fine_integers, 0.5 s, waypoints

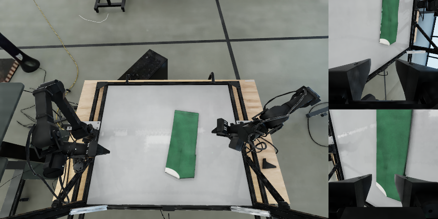R -41 -228 198, 11 66 -74, -10 -73 -67, 37. L -134 276 230, 1 -79 -61, -4 -61 79, 38. Camera -248 7 915, 42 2 -91, 0 -100 -2
-4050,-22830,19761,-24023,1778,-883,3704,-13407,27557,23029,22310,-358,338,3811

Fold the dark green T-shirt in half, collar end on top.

-4119,-22662,19797,-23994,1705,-856,3846,-13884,27345,23135,22511,-213,283,3806
